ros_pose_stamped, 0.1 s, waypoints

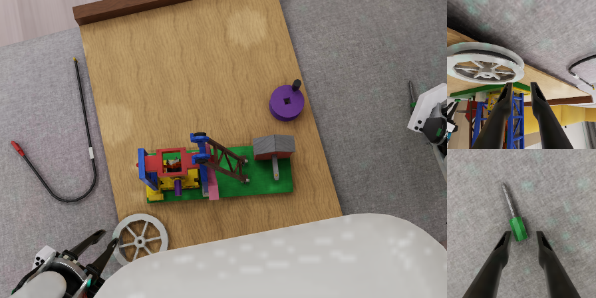R 307 -347 22, 40 -12 -91, -46 -89 -8, 24. L 209 185 48, 48 -42 -77, 66 75 0, 18. Camera 163 17 781, 19 -4 -98, -20 -98 0
right_pose: {position: {x: 0.3074, y: -0.3470, z: 0.0218}, orientation: {x: 0.947, y: -0.239, z: 0.213, w: 0.009}}
right_gripper: {position: 0.0242}
left_pose: {position: {x: 0.2087, y: 0.1852, z: 0.0479}, orientation: {x: 0.330, y: 0.880, z: -0.122, w: 0.318}}
left_gripper: {position: 0.0175}

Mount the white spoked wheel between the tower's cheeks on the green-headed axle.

right_pose: {position: {x: 0.3084, y: -0.3464, z: 0.0204}, orientation: {x: 0.947, y: -0.237, z: 0.216, w: 0.007}}
right_gripper: {position: 0.0248}
left_pose: {position: {x: 0.2078, y: 0.1849, z: 0.0487}, orientation: {x: 0.325, y: 0.883, z: -0.123, w: 0.317}}
